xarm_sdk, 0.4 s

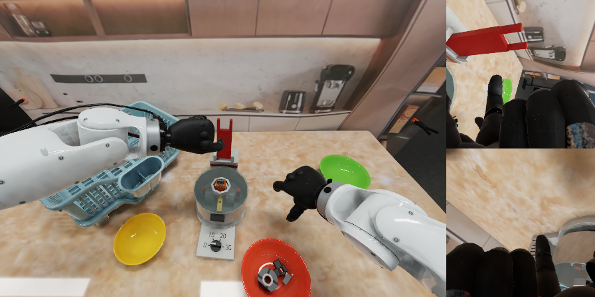R 431 -194 137, -1 11 -99, -98 -21 -1, 70, tips -30 -111 192, -23 -190 192, -10 -141 106, 3 -138 95, 18 -131 88. L 550 50 268, 59 -6 -80, 15 -97 19, 62, tips -24 117 187, -19 194 186, -14 141 92, 4 140 85, 17 139 82. Camera 170 -9 615, 70 1 -71, 1 -100 0
right.set_servo_cartesian([430.9, -194.1, 136.8, -179.3, 6.1, -77.5])
right.set_gripper_position(636)
right.move_thumb(-29.9, -111.3, 192.1)
right.move_index(-22.9, -189.5, 191.7)
right.move_middle(-9.5, -140.5, 106.0)
right.move_ring(3.0, -137.5, 94.9)
right.move_little(18.4, -130.7, 87.8)
left.set_servo_cartesian([549.6, 50.0, 267.8, 166.7, -34.5, 16.7])
left.set_gripper_position(562)
left.move_thumb(-24.2, 117.0, 187.1)
left.move_index(-18.9, 193.7, 185.9)
left.move_middle(-14.4, 140.5, 92.0)
left.move_ring(3.7, 140.1, 85.0)
left.move_little(17.2, 139.1, 81.6)

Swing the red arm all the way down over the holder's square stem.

right.set_servo_cartesian([415.6, -247.1, 121.0, -179.6, 6.8, -79.1])
right.set_gripper_position(658)
right.move_thumb(-29.6, -111.4, 192.1)
right.move_index(-22.7, -189.3, 191.7)
right.move_little(18.3, -130.8, 87.6)
left.set_servo_cartesian([565.0, 28.1, 283.3, 170.1, -41.8, 9.6])
left.set_gripper_position(598)
left.move_thumb(-23.4, 117.7, 187.0)
left.move_index(-18.1, 192.8, 185.7)
left.move_middle(-14.5, 140.6, 91.9)
